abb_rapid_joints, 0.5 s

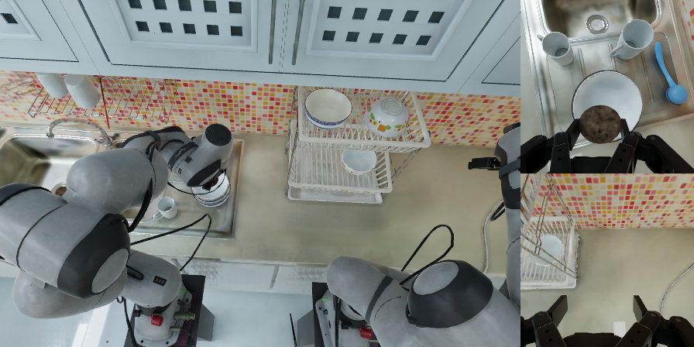R joints -16 -32 -34 -137 5 129 -51, 348 -655 394, 48 -1 -88, -1 -100 0, 88. L joints -14 -18 -11 -157 19 143 -119, 384 180 173, 18 19 -96, 97 -20 14, 59. Camera -156 -5 1109, 52 1 -85, 5 -100 2
T_ROB_R: MoveAbsJ [-15.5,-32.0,-34.0,-136.7,4.5,129.0,-50.5], vmax, fine, tool0;
T_ROB_R: g_MoveTo 87.9;
T_ROB_L: MoveAbsJ [-13.5,-17.6,-11.1,-157.4,18.8,143.5,-118.7], vmax, fine, tool0;
T_ROB_L: g_MoveTo 59.3;

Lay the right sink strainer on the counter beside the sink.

T_ROB_R: g_MoveTo 88.0;
T_ROB_L: MoveAbsJ [-16.5,13.3,-16.2,-133.4,14.9,146.0,-124.6], vmax, fine, tool0;
T_ROB_L: g_MoveTo 45.6;
